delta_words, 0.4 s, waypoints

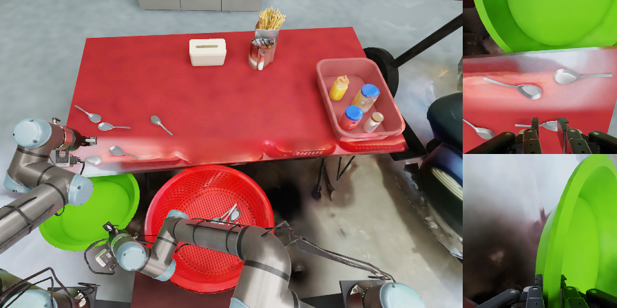R -419 1107 266, -51 75 42, -51 -66 56, 18. L -492 883 529, -2 89 45, -100 0 -4, 25. Camera 1078, 3 87 49, 100 -3 0

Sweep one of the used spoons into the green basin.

R left 1 away 7 close 18 L right 2 down 5 away 4 tipaway 0 open 1
